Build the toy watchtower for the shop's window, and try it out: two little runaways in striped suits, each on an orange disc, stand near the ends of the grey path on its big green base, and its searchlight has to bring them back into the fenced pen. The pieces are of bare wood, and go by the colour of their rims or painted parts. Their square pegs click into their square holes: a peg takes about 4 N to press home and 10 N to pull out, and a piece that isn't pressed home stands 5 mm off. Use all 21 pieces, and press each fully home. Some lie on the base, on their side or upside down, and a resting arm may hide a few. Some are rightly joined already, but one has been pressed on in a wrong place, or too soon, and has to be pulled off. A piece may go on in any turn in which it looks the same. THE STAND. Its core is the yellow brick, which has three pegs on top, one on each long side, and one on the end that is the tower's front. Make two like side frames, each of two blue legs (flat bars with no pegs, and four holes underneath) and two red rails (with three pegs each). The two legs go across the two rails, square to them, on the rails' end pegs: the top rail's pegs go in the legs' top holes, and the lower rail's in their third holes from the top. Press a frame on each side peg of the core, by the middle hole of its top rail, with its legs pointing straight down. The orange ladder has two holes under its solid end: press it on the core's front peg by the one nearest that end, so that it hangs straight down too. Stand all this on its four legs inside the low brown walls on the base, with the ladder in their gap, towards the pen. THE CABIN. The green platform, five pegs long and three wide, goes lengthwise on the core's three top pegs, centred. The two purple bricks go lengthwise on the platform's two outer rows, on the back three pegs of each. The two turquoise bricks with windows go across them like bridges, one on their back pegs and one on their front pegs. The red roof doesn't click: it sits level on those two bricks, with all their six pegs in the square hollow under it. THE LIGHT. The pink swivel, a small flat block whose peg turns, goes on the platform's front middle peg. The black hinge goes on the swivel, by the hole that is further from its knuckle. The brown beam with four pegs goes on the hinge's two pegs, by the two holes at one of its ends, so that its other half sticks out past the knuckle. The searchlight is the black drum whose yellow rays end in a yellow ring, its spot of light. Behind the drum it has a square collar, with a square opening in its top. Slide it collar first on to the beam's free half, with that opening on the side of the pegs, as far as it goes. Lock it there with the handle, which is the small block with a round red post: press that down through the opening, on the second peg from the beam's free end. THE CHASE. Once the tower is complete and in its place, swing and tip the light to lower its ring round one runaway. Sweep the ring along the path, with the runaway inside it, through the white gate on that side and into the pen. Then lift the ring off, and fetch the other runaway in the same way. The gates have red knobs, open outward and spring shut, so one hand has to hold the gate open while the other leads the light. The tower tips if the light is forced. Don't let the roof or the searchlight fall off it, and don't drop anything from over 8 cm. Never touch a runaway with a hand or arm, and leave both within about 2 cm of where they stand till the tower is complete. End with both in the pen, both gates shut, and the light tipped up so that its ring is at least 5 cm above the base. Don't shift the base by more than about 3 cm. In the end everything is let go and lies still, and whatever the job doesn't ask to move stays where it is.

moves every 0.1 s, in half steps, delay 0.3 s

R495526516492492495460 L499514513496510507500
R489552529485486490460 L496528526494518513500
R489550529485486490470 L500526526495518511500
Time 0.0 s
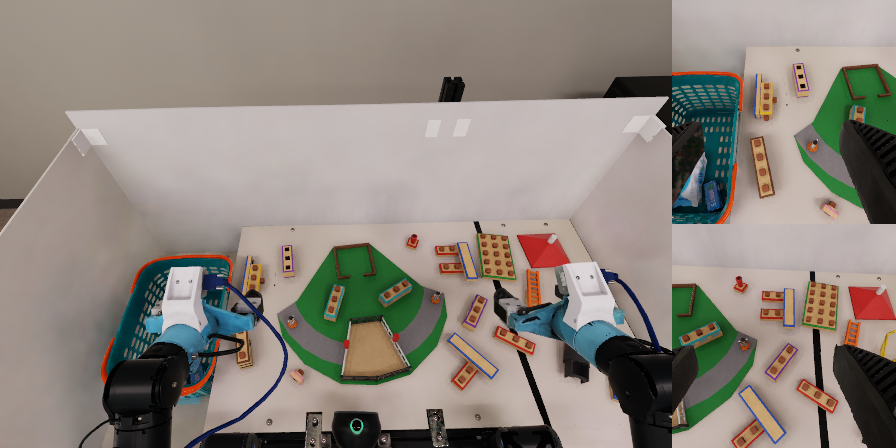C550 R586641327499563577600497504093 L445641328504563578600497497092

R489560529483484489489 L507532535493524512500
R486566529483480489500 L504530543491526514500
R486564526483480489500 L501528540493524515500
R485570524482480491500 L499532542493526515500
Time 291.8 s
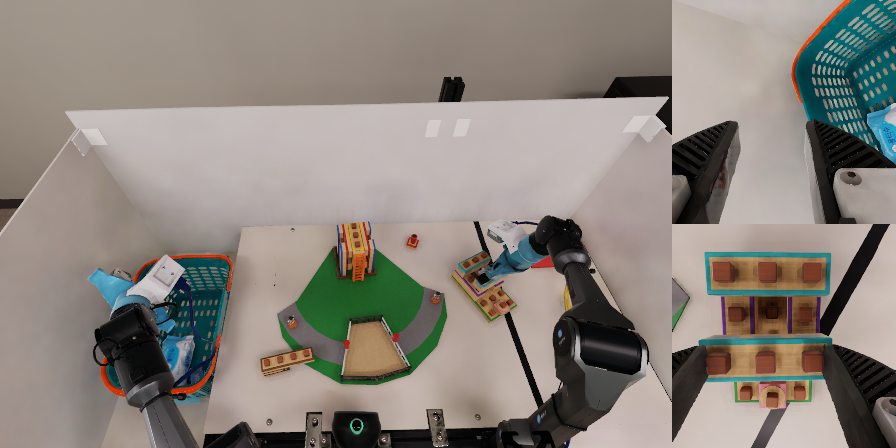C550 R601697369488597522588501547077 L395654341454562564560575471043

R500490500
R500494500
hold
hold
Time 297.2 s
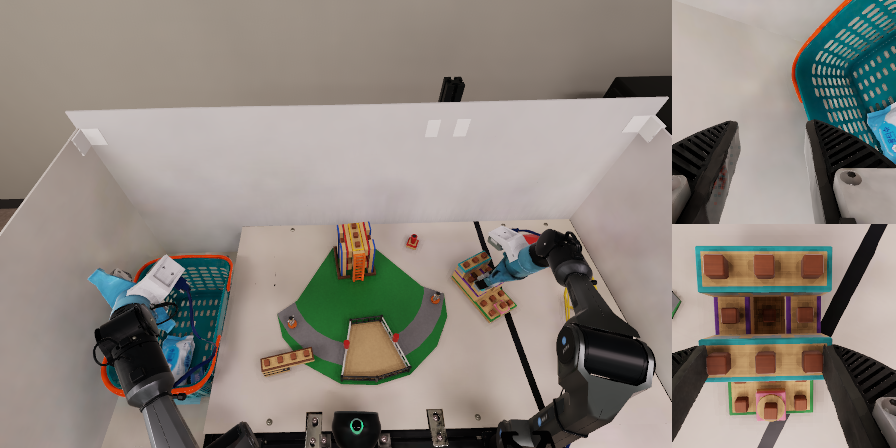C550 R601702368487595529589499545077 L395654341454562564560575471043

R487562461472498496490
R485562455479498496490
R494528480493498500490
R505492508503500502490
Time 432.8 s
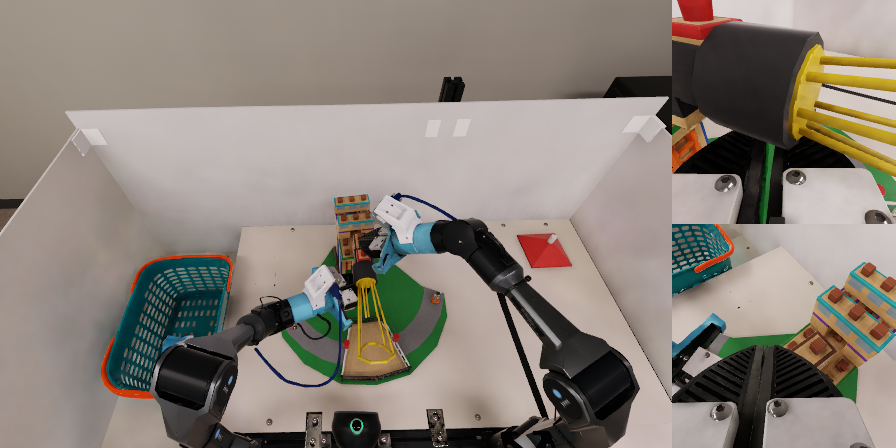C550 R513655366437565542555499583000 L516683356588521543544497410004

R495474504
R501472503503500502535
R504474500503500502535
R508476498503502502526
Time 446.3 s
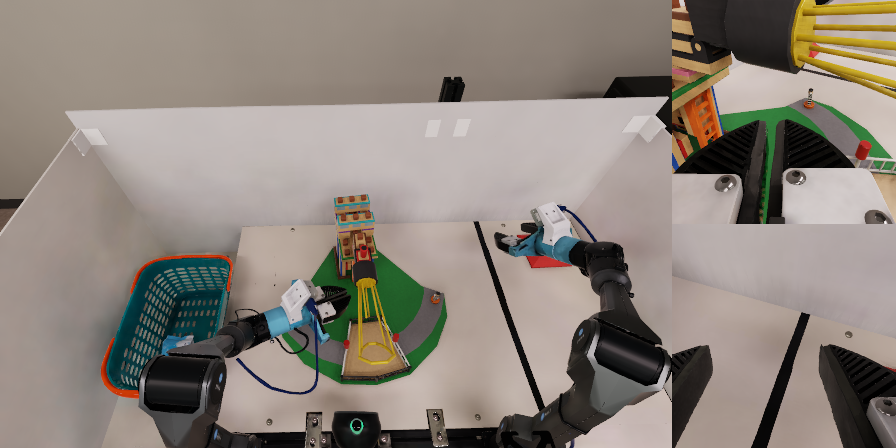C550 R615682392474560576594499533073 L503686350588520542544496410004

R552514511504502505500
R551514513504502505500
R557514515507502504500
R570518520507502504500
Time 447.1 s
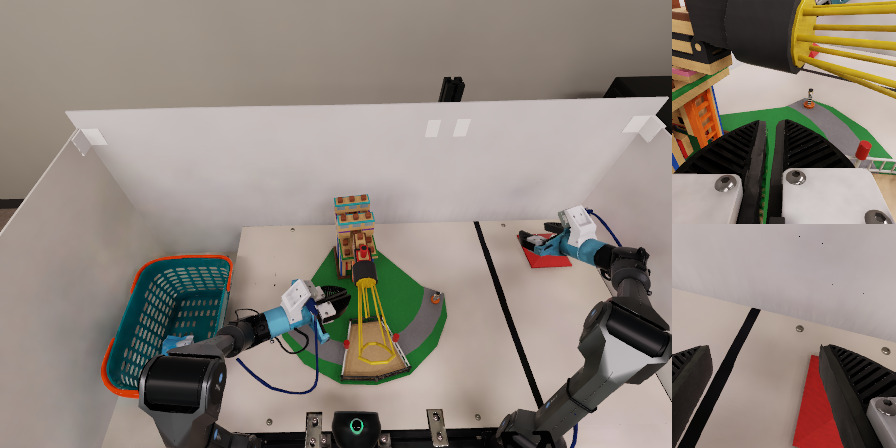C550 R637690398476555580596499529073 L503686350588520542544496410004

R550512510504502505500
R541510509
R532508509504500505500
R531508507
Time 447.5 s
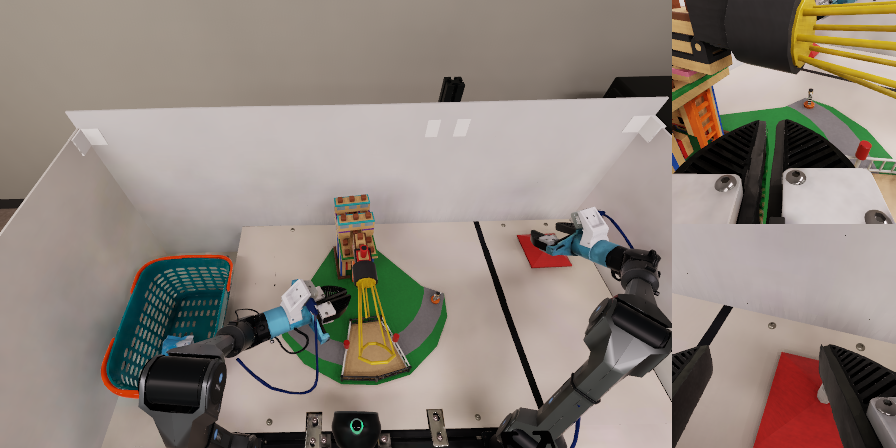C550 R648694401477553581596499528073 L503686350588520542544496410004

R528508504
R524506503
R518502502502500504500
R514504500
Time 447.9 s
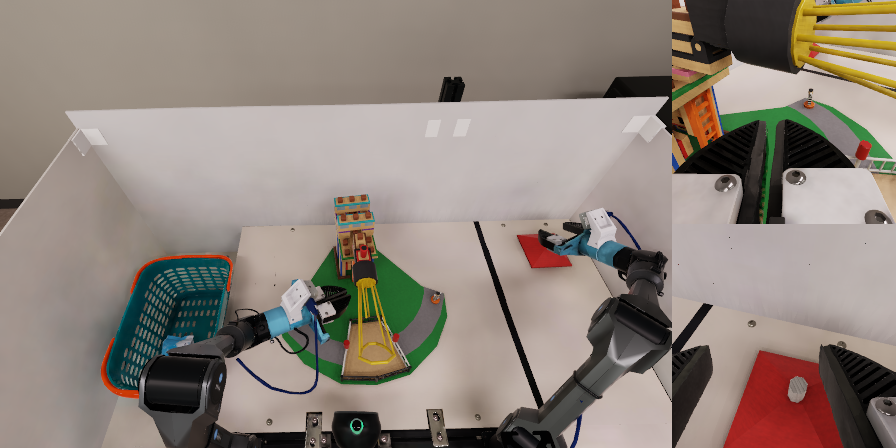C550 R653695403477552582596498528073 L503686350588520542544496410004

R513504499
R513502499
R512502500
R507502497
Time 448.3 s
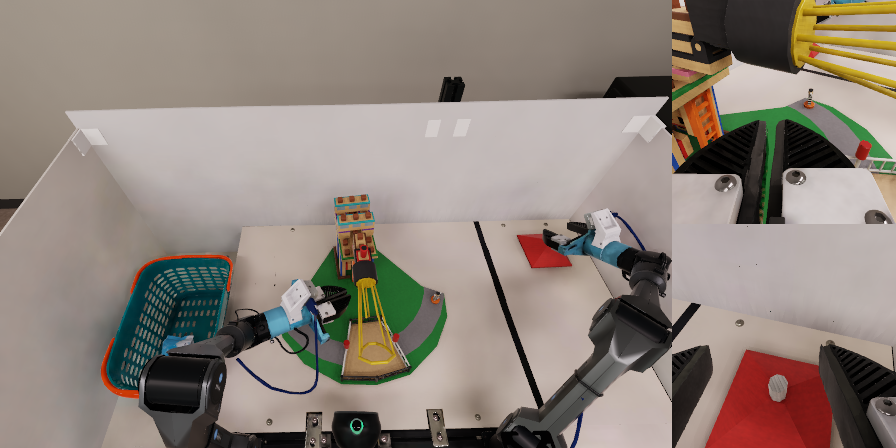C550 R657697404477551583596498528073 L503686350588520542544496410004

R502502497
R499500494
R497500493
R497500493
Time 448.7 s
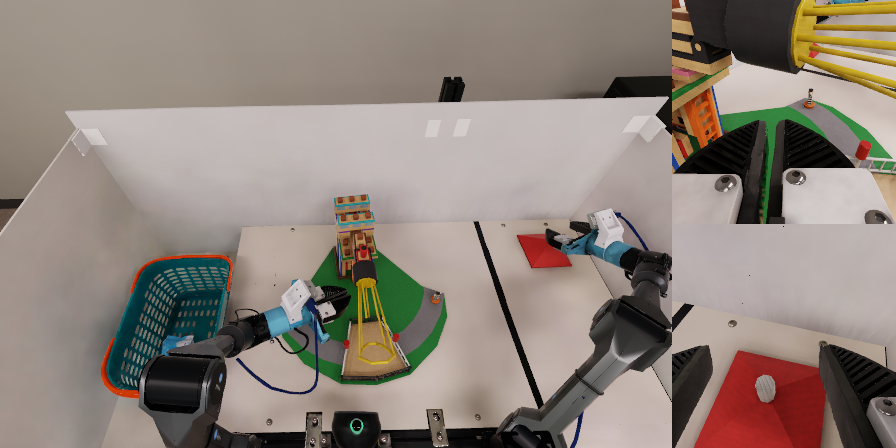C550 R659697404477550584596498527073 L503686350588520542544496410004

R497500493
R499500494
hold
hold
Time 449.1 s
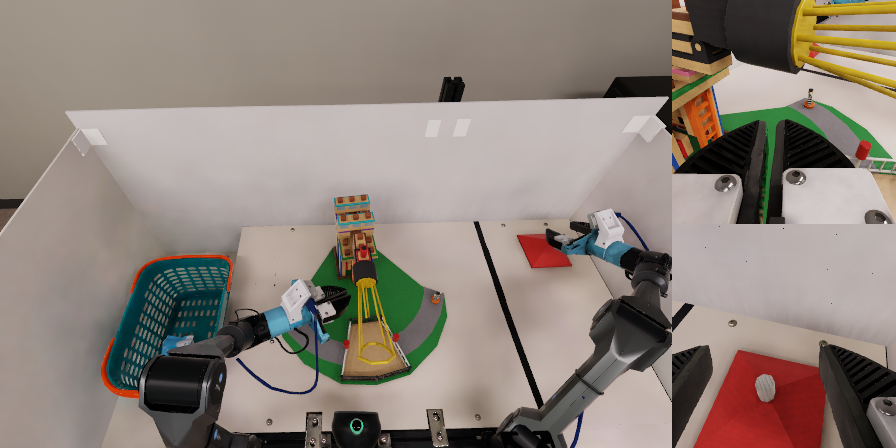C550 R659697404476550583596499528073 L503686350588520542544496410004

hold
R494516506502500501460
R491528511502500501460
R490532512502500501474
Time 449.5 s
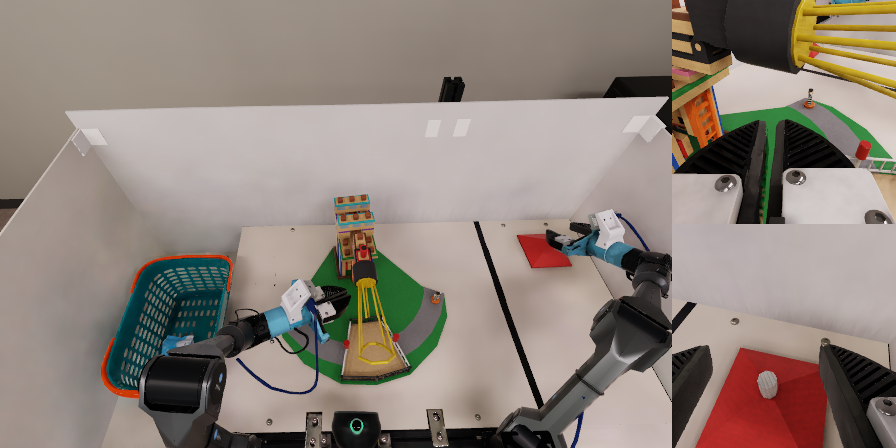C550 R659697404476550583596500528073 L503686350588520542544496410004

R494538510501500503492
R495536508
R493534507
R496530507
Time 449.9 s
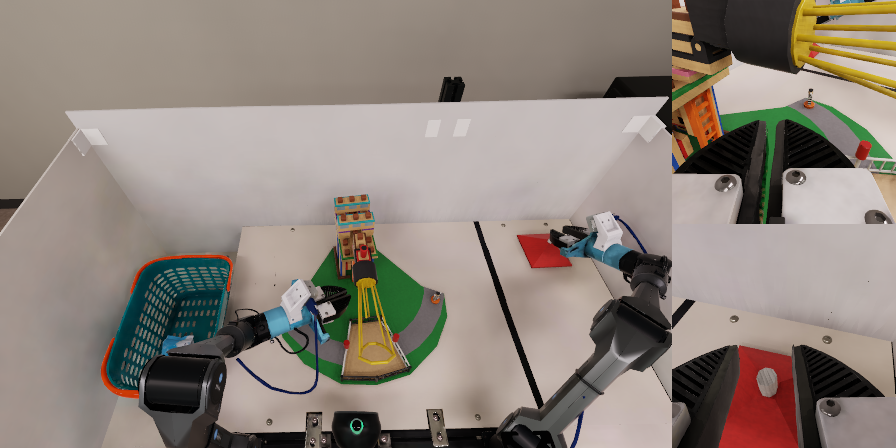C550 R659700404475550583596500528035 L503686350588520542544496410004

R496526507
R496526507
R496524507
R494522506
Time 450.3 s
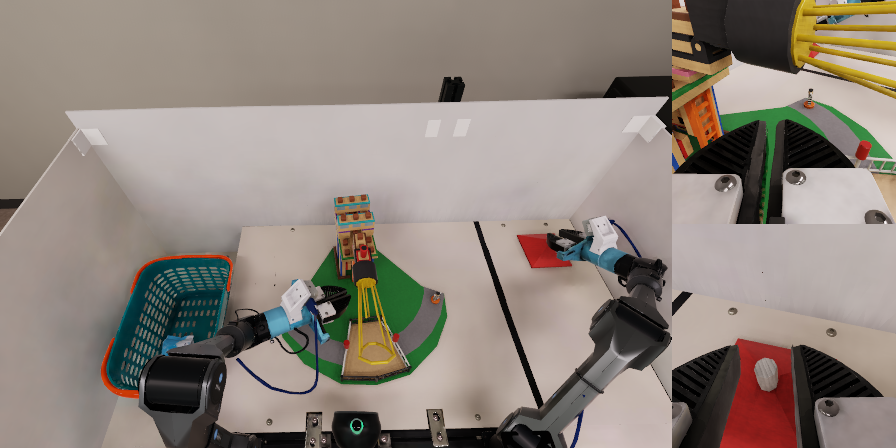C550 R658704404475550583596501529034 L503686350588520542544496410004

R494520506
R494514506
R494512506
R494510506
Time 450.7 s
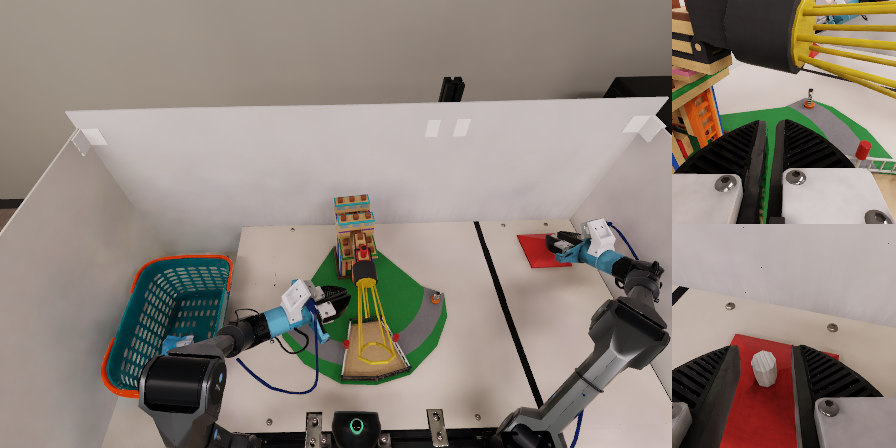C550 R658706404475550583596501529034 L503686350588520542544496410004

R494510506
R494510506500500500466
R494510506500500500466
R495508504500500500480
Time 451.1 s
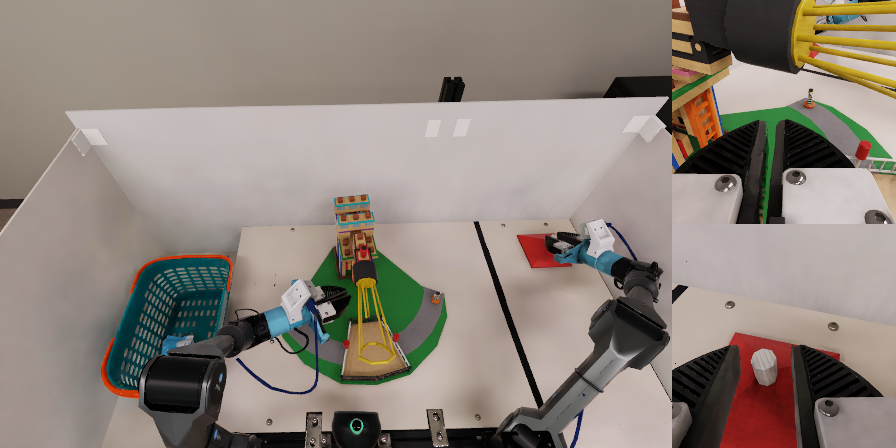C550 R658707404475550583596501529034 L503686350588520542544496410004

R496508502500500500485
R497506501498500499485
R497506501498500499485
R497506501
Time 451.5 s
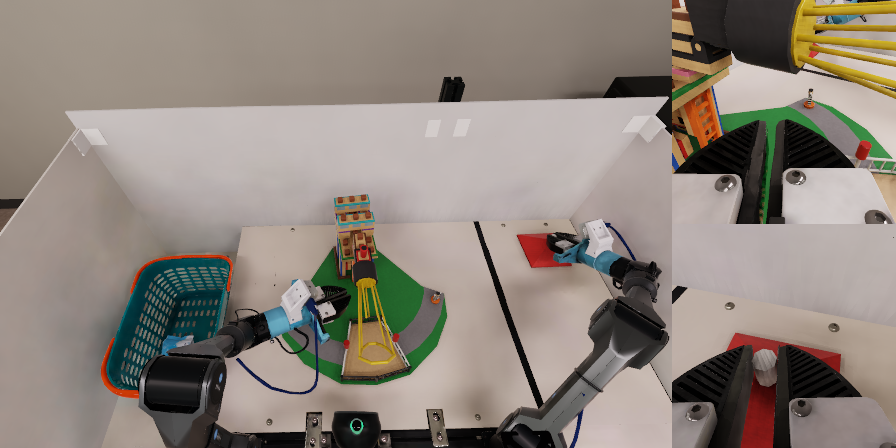C550 R658707405475549584596501528016 L503686350588520542544496410004

R497506501
R498504499
R498506499
R498504499
R498504499
R498504499
R498504499
R498504499
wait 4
R497472498 L490492524501492498540
R494442499 L478482546504486498540
R494436499 L477482552504484498526
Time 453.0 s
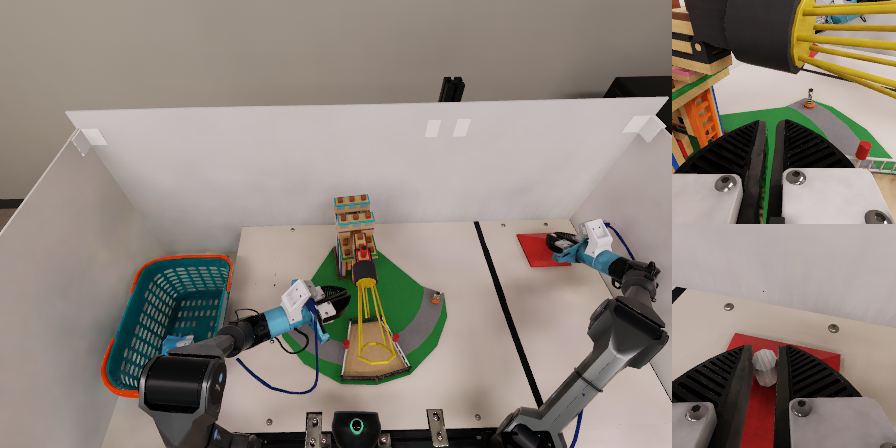C550 R658707405476549584596500528016 L503686350588520542544496410004

R489412498 L472480560503482495507
R488386500507498500490 L470478566501480494500
R487364501510500499490 L466478573503478492500
R491380504510500499490 L475488555500482493500
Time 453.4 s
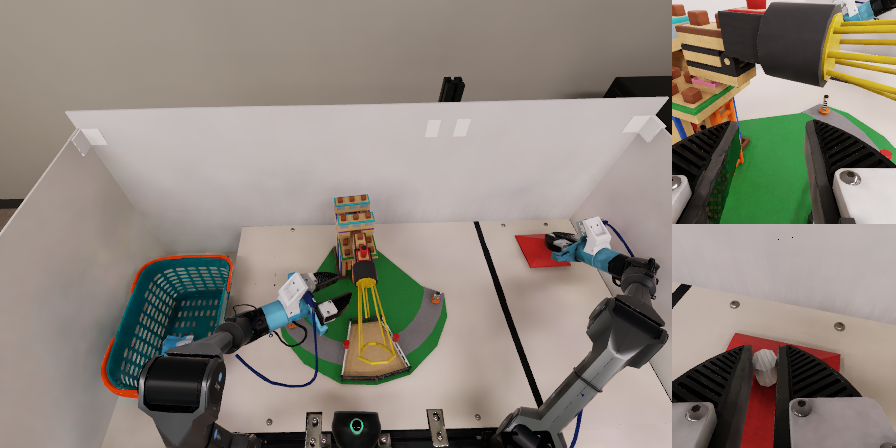C550 R656706404475553581596502529016 L501683357586518549549500413043

R489382503510500499490 L472488556500482493500
R486382500510500499490 L471486562501482494500
R479372499509500501490 L466480573501478494500
R486388500510500499490 L474486557500482496500
